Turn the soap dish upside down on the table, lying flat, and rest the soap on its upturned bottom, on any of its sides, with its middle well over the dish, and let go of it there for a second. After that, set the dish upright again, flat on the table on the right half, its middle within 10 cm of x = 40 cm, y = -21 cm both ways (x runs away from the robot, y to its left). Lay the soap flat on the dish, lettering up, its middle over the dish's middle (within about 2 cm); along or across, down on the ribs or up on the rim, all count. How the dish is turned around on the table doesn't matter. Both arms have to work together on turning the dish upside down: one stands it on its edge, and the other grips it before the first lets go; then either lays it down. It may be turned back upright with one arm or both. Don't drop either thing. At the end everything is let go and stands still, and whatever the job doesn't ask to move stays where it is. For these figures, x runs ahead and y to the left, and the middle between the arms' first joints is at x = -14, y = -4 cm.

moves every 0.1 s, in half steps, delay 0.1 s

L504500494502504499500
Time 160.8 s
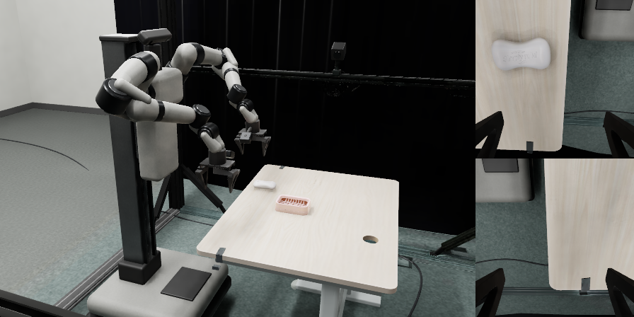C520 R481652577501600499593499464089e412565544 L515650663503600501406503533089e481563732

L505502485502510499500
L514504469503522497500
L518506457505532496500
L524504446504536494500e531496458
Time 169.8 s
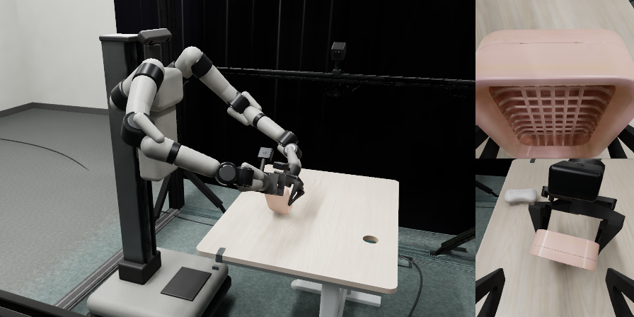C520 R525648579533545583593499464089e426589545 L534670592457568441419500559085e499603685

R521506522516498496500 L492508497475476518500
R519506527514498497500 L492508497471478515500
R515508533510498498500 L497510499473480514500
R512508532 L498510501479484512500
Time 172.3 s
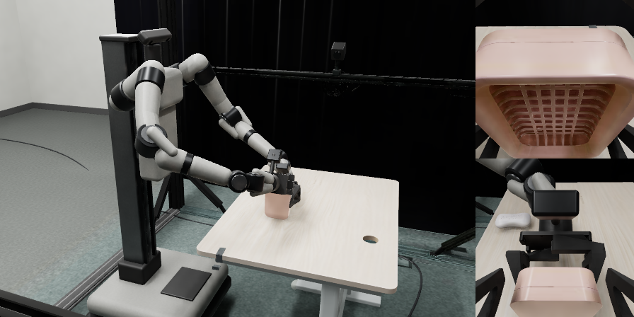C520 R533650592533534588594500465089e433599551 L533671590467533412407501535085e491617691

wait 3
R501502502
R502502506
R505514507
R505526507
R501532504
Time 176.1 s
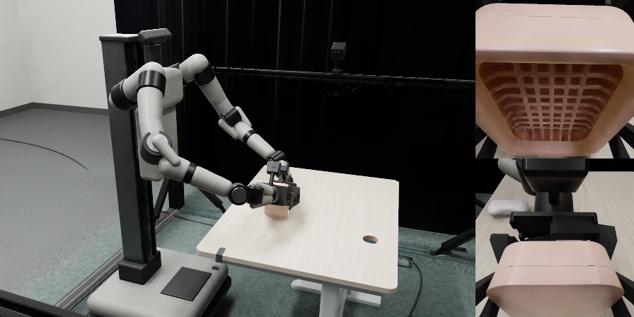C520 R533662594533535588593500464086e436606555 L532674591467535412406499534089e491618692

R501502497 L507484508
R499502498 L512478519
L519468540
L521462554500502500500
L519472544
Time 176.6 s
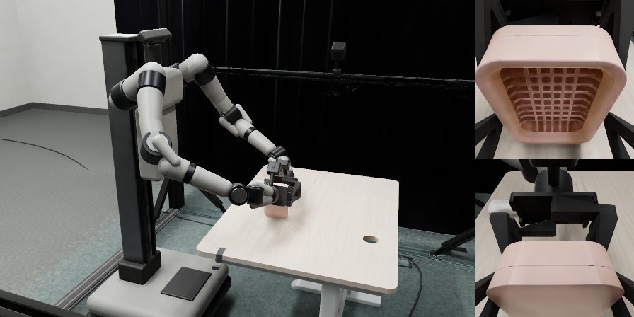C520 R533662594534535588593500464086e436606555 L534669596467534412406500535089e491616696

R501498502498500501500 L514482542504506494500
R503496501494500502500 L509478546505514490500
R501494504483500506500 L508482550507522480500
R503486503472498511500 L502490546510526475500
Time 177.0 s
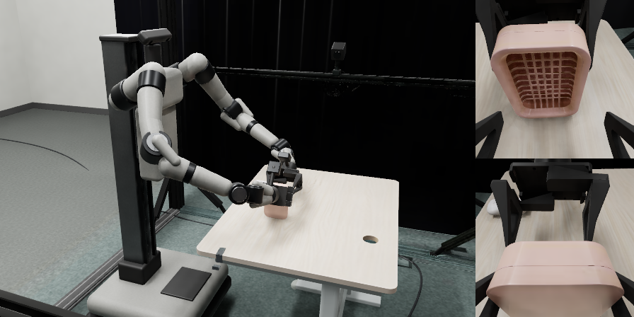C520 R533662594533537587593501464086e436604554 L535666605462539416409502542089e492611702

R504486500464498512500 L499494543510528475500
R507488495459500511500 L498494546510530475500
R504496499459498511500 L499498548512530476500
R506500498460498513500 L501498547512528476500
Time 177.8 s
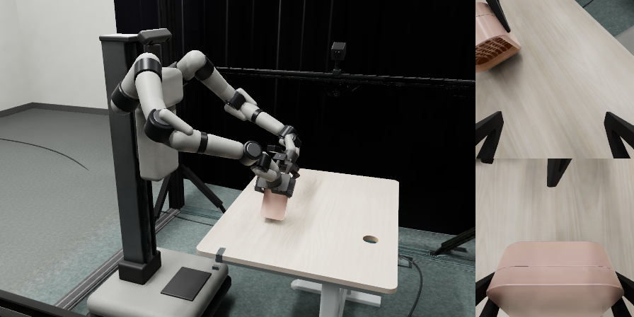C520 R533664594520581555593502463086e442587553 L533666624450566444440519577089e495602707

R508508503461498510500 L495496544510530475500
R508508505461496510500 L494498545510530477500
R508510505462496512500 L494498547512530476500
R505514502463498514500 L496496546512530474500
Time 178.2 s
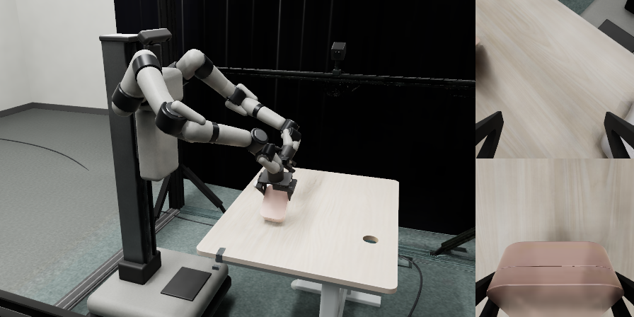C520 R533668594511594531593501463086e450583558 L531666633451578461461521590089e496598709

R505518502463498514500 L497494544512532474500e505460513
R504520505462496512500 L498496546512530476500e504458511
R505522507462496512500 L501492542510530475500
R505526507463496514500 L502492544510530475500
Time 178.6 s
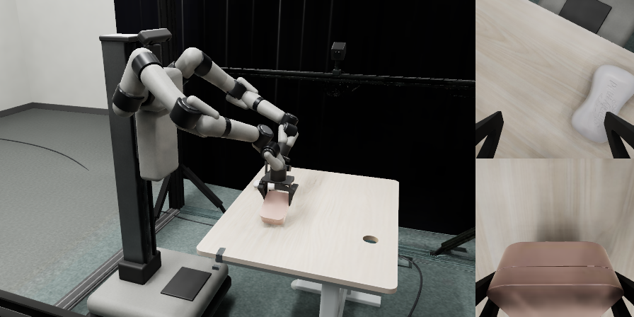C520 R533673593501600504593500463086e460582569 L530666643459589479486517598089e496592712

R504526505463498514500 L497496544510530475500
R503526507464498513500 L495496543510530477500
R506520511474498510500 L496496540509528479500
R504518511481498507500 L498496533506522483500
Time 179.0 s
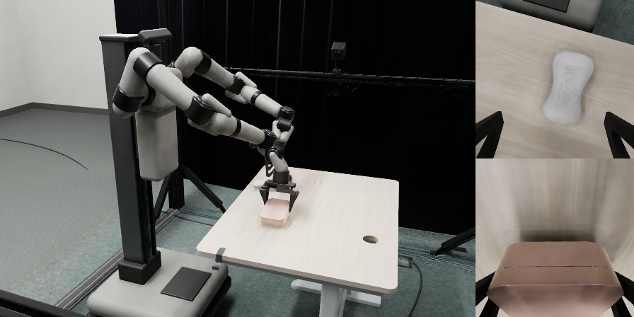C520 R534678592492597478593500464086e468584583 L529666652472596494510509599089e495588716

R498516507487498505500 L498498524504516488500
R495512504491498505500 L497502520505514490500
R496506501493500505500 L497504514503512490500
R498506501493500503500 L493504511502510493500
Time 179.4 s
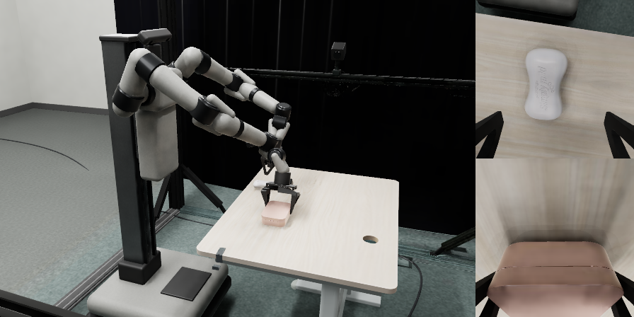C520 R534681593489595470594499465086e471586590 L529666657482598501522503597089e494585719

R497506503 L493506511501508497500
R497504503 L495506508501506497500
L496508506501506497500
R497500497 L496508506501506497500
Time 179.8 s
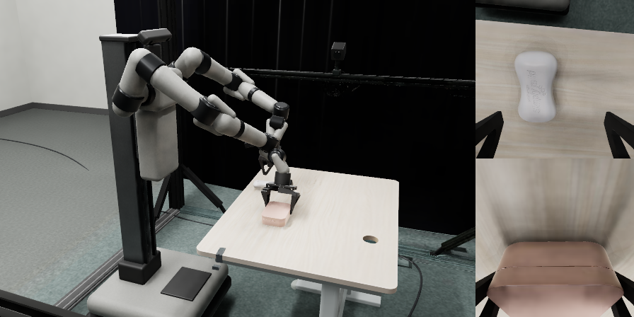C520 R534681594489594468594499465086e471587592 L529667659486599504527500596089e493585721

L496506501
L496504500
L497506499
L497504497
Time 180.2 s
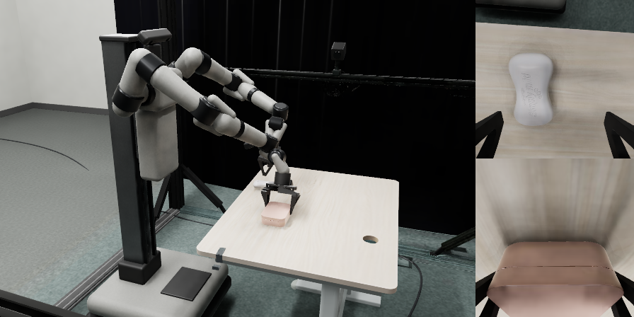C520 R534681593488594467594499465086e471587592 L529668660487599505529499596089e493585721

L497502497
R500502500500500500514 L499500496
L499500496
L499500496
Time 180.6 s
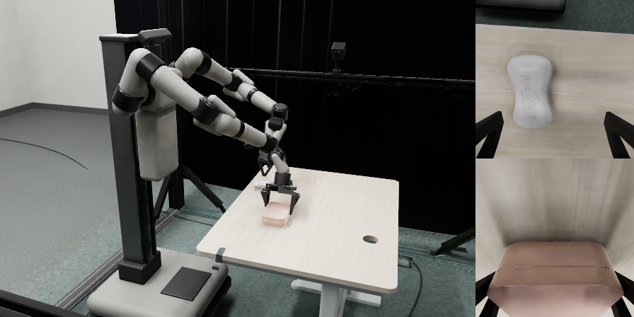C520 R534681593488594467594499465087e471587592 L529668660487599505529499596089e493586721

hold
hold
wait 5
R504486499 L498508490499498498478
R506474498 L495516481499498498478
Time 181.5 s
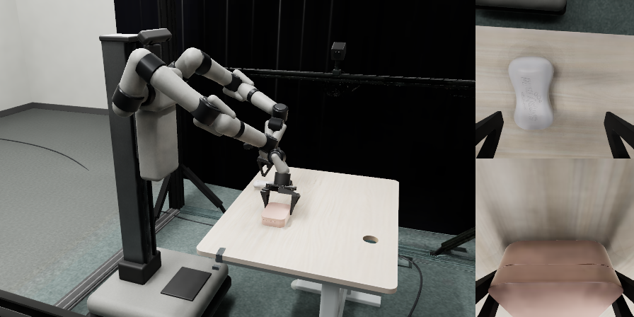C520 R534682594488594467594500465088e471586592 L528669660487599505529499596084e493586721

R503450497 L491526469500496500489
R503428490 L488530462500496500500
R499442479507502497500 L490536474
R495464474517502494500 L490542491
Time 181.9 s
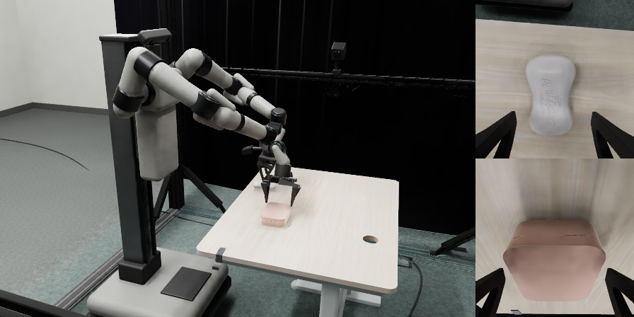C520 R534672595489594469594500466088e470581588 L527673654488599503528500596066e493590719

R491484459525504488500 L496542500
R488494451533502485500 L497540499
R487498449536504487500 L501526497
R478504448536504488500 L501516497
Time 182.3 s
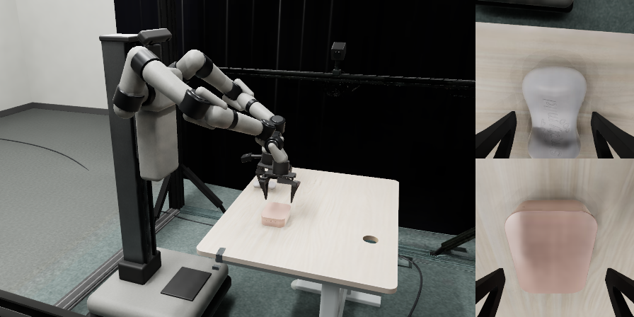C520 R533668590497599488594499466088e463578573 L526681654487599505528499596066e493595717

R477506455537502486500 L503506497498498501469
R481502456537504486500 L501504497498498501469
R482500453537504486500 L500502500501498502483
R482500458537504486500 L500502500501498502495
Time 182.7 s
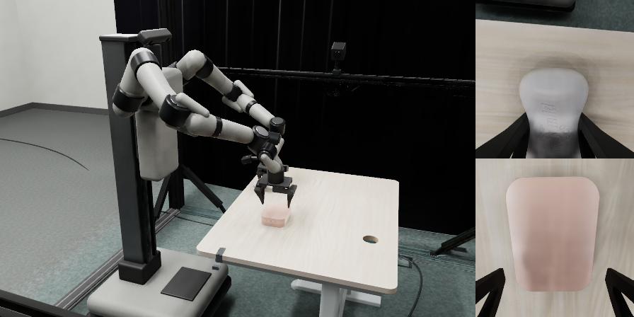C520 R530669582506599516594500466088e450579559 L526682654487599504527500596041e493596716

R481502460536504488500 L502502499500498500495
R481502460536502487500 L503502501502500499495
R481502460537502486500 L500488500502500499505
R479504457536504488500 L500476500
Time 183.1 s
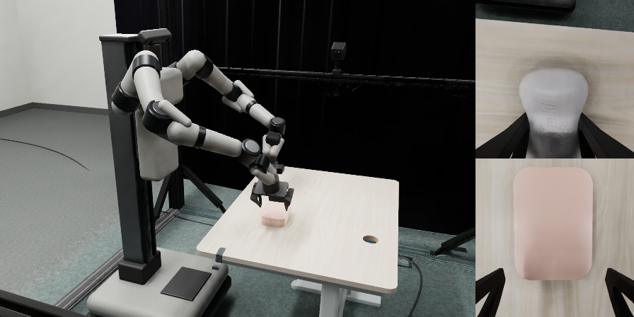C520 R528668576516590541594498467088e440582551 L526682654487599504527500596041e493596717

R479504461535504491500 L502450495500494500500
R482500468535502491500 L507428489499490498500
R485500478525502493500 L510440492501492497500
R484502476525502493500 L509460479501482497500
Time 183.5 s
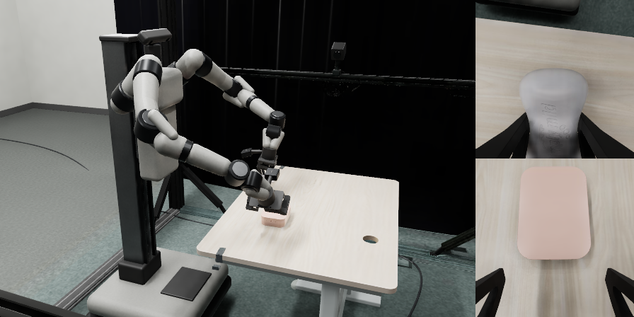C520 R525668568523576560594499465088e434588549 L526673651486599502523501597041e493591718

R488496473534500487500 L503470463502470499500
R487498466534502487500 L501478446502466499500
R482504475533502492500 L507488440502464499500
R489502489529500491500 L500496432498464501500
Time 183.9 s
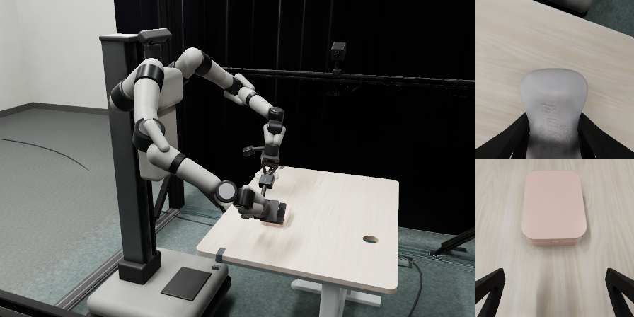C520 R522668561528560574594500465088e432595549 L528668644486599501500499600041e494590717

R496498491522500492500 L497496430498466501500e512502470
R498496494515500494500 L496498433498464501500e513502467
R502494499509500496500 L502494431497464499500
R504492500505500496500 L509490433497462499500
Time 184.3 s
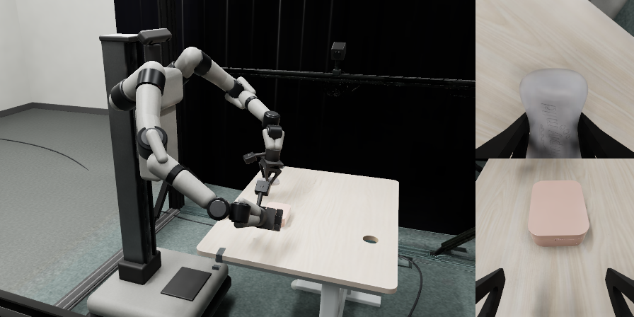C520 R520668559530549582594501465088e434601551 L528669631486599498473499596041e496592711

R506492500 L502494431498464501500
R504494499 L497496430500464500500
R502494499 L496500433500464500500e511510449
R502494499 L497502435501464502500e511508444
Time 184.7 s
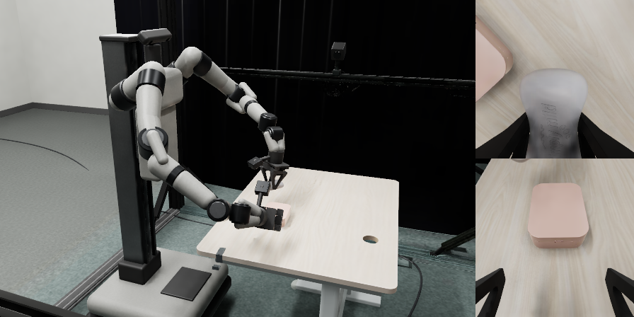C520 R520668559530548582594501465088e434602552 L530668618488599493447500585041e498596702

R502496499 L505496434500464500500
R502496499 L507488429497464497500
L503492428497464497500
L503498435497464499500
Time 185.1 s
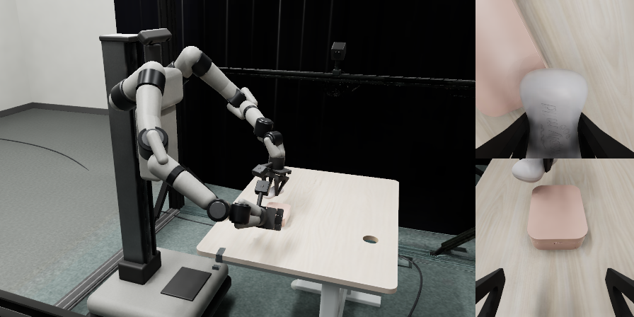C520 R520668559531547583594500465088e434602552 L530669606490599491426499567041e499599691

L499500441498468501500
L500496455497478499500e499500453
L503494463497482499500e500494461
L505494473501482497500
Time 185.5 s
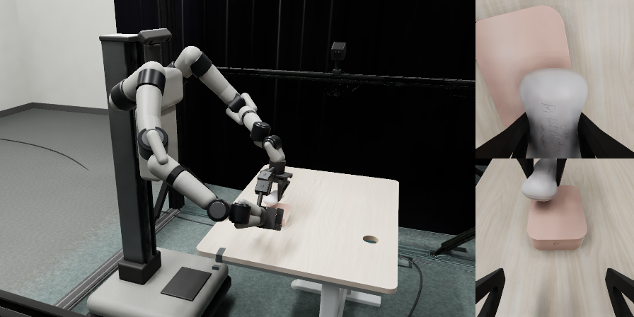C520 R520668559531547583594500465088e434602552 L531669596492599488414499550041e499602680

L502494471499486498500
L500492472499490498500
L504494481499492498500
L505496485499492498500
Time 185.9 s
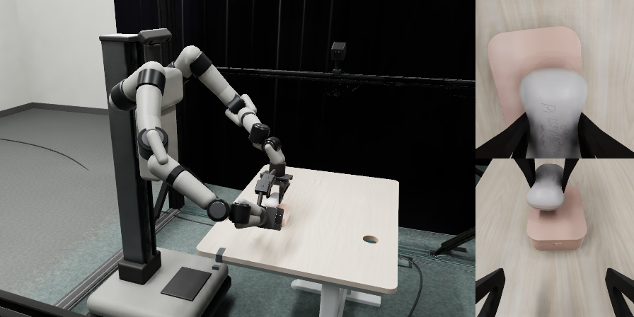C520 R521668559531547583594500465088e434602552 L530669592493599488409498542041e498602675

L506496487499492498500
L506494487499492498500
L505494485499492498500
L506496487499492498500
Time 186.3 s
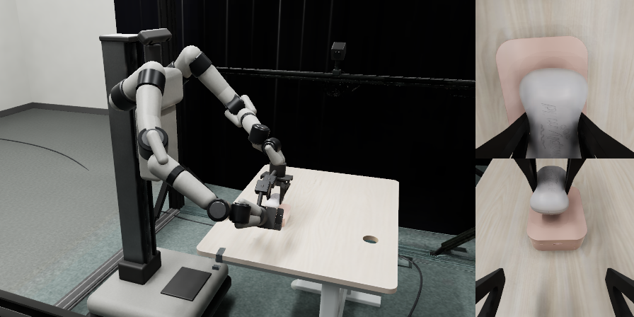C520 R521668559531547583594500465088e434602552 L531669589494599488407499538041e498602672

L503496492
L503496497
L504496499
L504496499
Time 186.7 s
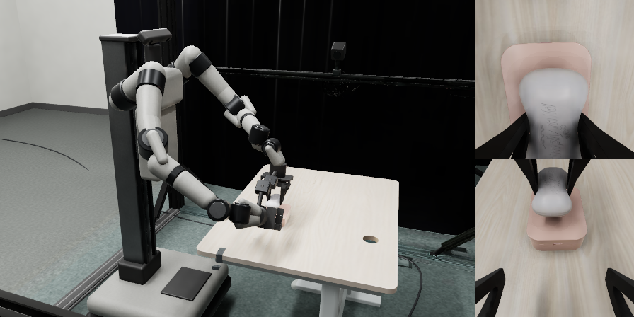C520 R521668559531547583594500465088e434602552 L531669588494599488407499535041e497602670

L504496499
L504496499
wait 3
L502506499
L500514500
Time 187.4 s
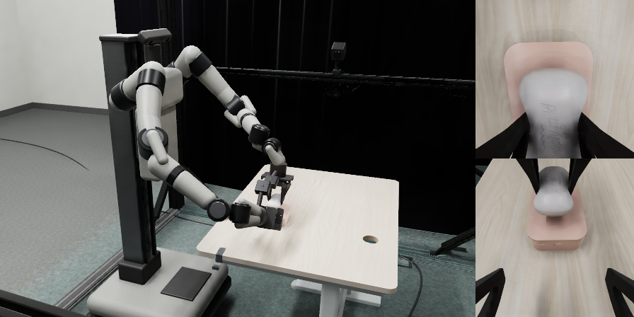C520 R521668559531547583594500465088e434602552 L531669588495599488406499535041e497602670

L497518499
L496518501
L497514499
L499512498
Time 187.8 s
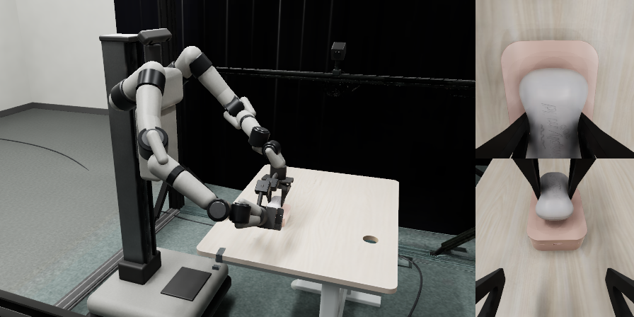C520 R521668559531547583594500465088e434602552 L531671588495599488406499534041e497603670

L497510499
L497512499
L497512499
L497508499498502501524
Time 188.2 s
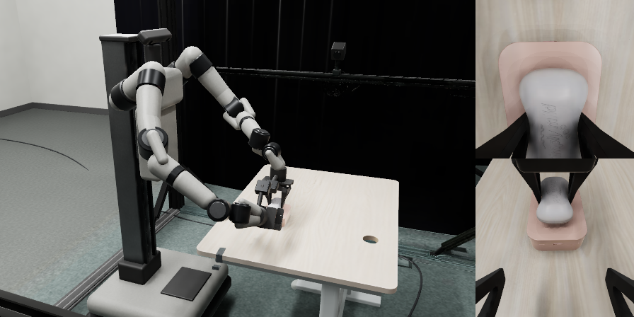C520 R521668559531547583594500465088e434602552 L532673588495599488406500534041e496604669

L497506499498502501524
L499506503501502502515
L499504503
L499504503
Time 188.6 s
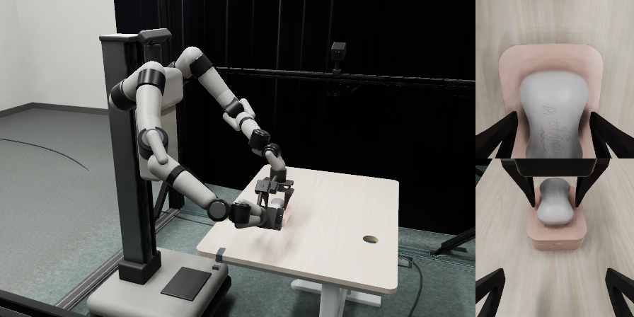C520 R521668559531547583594500465088e434602552 L532674588495599487406500534063e496605669

L496502501
hold
L498502501496500501500
L498502501491500504500
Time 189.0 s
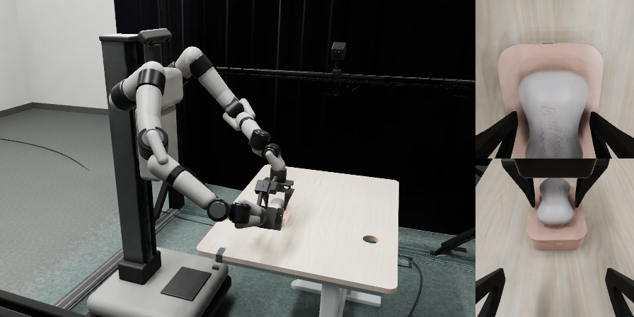C520 R521667559531547583594500465088e434602552 L532674588495599487406500534063e496605670

L499504503479500508500
L500506506472500511500
L502510510469498514500
L499510509467498515500
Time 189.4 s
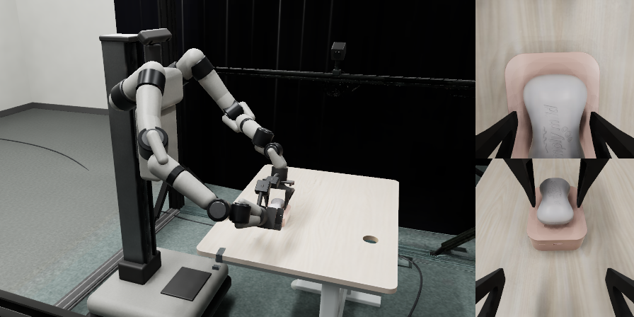C520 R521667559531547583594500465088e434602552 L531673586489595471407500535063e495610676

L497508508467498515500
L496508506469500514500
L496508506478500508500
L498506505487498505500
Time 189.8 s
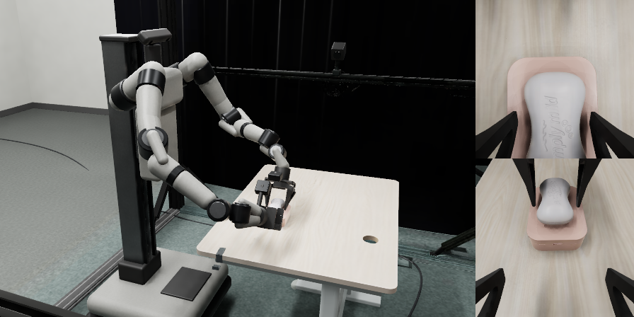C520 R521667559531547583594500465088e434602552 L531673587480585450407499536063e492617684

L496502501494498502500
hold
hold
hold
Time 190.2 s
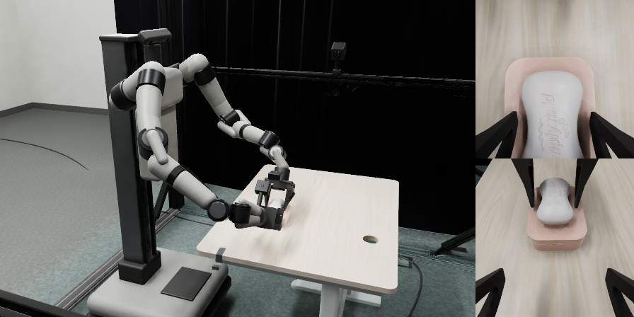C520 R521667559531547583594500465088e434602552 L531674587479582447406499535063e490619686

hold
hold
L500502500500500500472
L499500498500500500472
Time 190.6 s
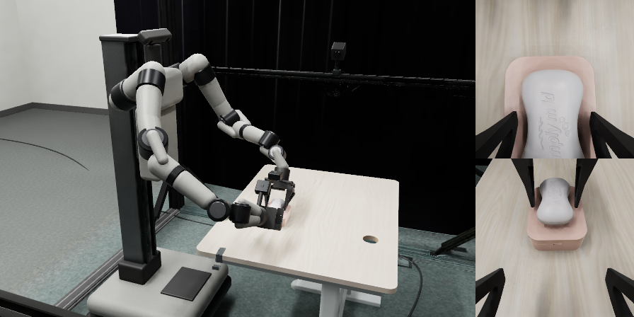C520 R521667559531547583594500465088e434602552 L531674587480582447406500535057e490619686

L500500500500500500485
L500500500500500500490
L500500500500500500491
L500500500500500500491
L500492500
L500484500
L506466515
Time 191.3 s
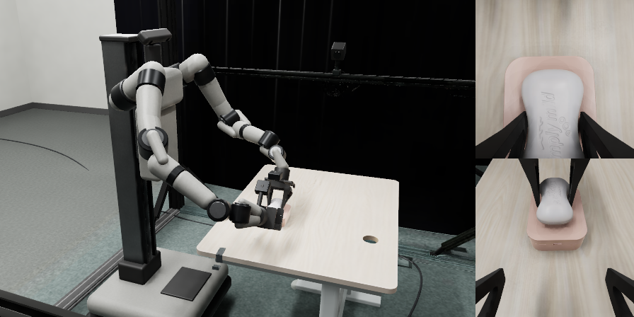C520 R521667559531547583594500465088e434602552 L531673587480582447406500535045e490619687

R500502500 L511454530
R502504506 L524464553
R505506507 L531478570
R503508507 L525490565
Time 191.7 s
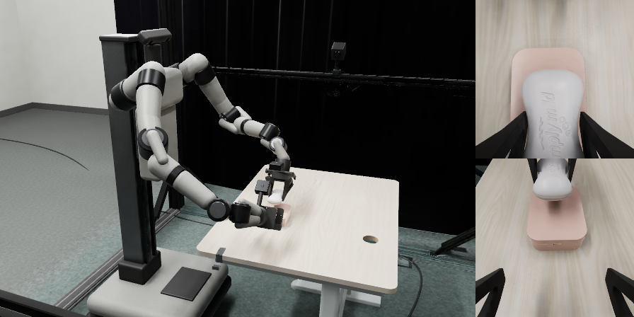C520 R521667559531547583594500465088e434602552 L533667594480582446406500535045e491617693

R507510512 L521494562
R508514514 L518496564
R509516518498498501500 L522496571
R509518518 L523498573
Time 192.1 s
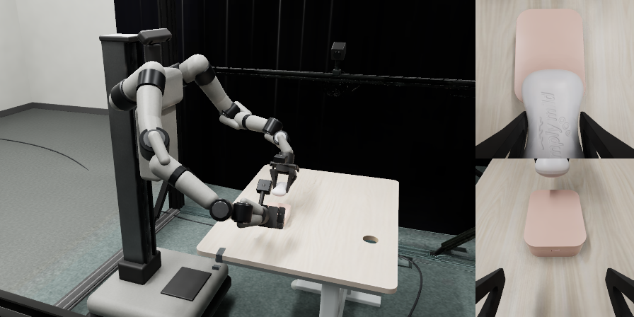C520 R522668562531547583594499466088e436603553 L538666607480582446406500534045e490615702

R509518518 L520498569
R511516517501498502500 L519498568
R505514509 L512498543
R500512511 L509498535
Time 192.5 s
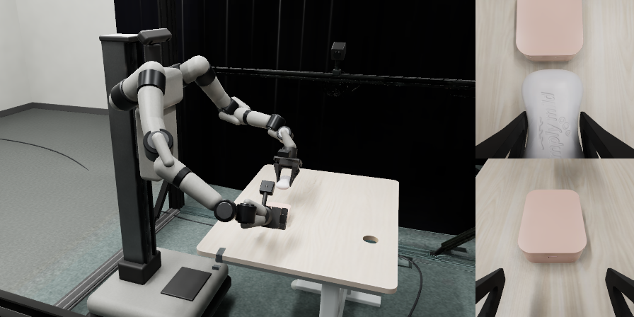C520 R525670565530547583594500466088e438604554 L542666621481582447406500534045e489612711

R500512511 L508494531
R501514513 L513496540
R502512510 L511496534
R500512506 L507496523
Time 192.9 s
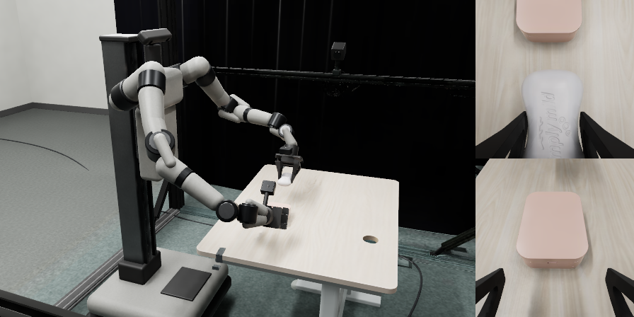C520 R525671567529546584595500468088e439605555 L544665627480582447406500534045e488611715

R500512504 L505496519
R499510503 L502496512
R499510503 L502496512
R499510503 L503494507
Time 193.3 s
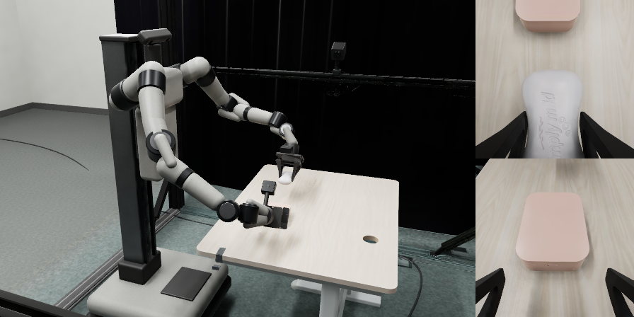C520 R526671568528546584595500468088e439605556 L545665631480582447406499534045e487610717

R499512503 L504494511
R499512503 L504496511
R499512503 L504498511
R499510503 L504496511
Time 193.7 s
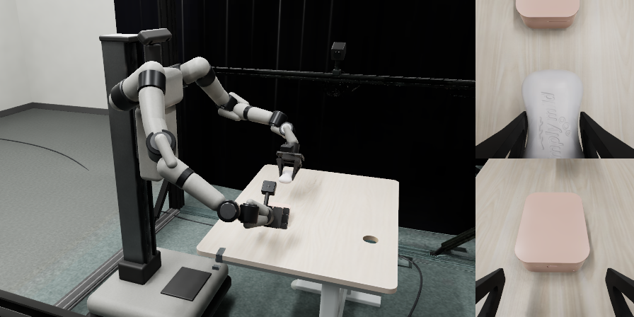C520 R526672568528546584595500468088e440605556 L546665632480582447406500534045e487610718

R498510501 L504496509e504488505
R498510501 L502498506
R498510501 L503498503
R498510501 L504496499
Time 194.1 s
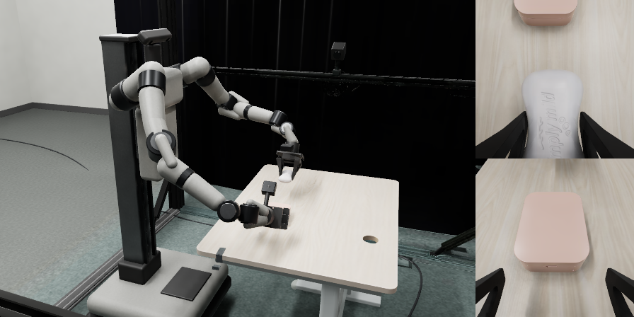C520 R526672568528547584595500468088e440605556 L546665633480582446406499534045e487609718

R498506501 L502496499
L502496499
Re507494502
Re507494502
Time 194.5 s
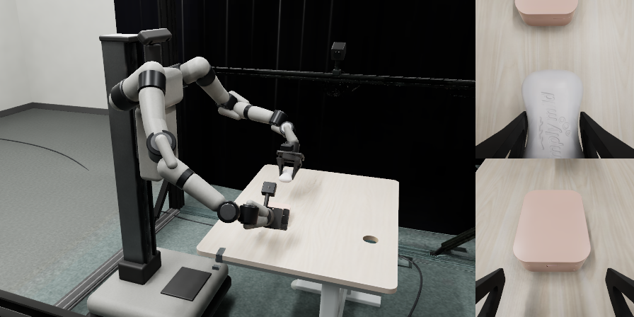C520 R525673569529547584595501467088e440606556 L546665633480582446406499534045e487609718

R501498497
R506490500
R504492500
R504494499
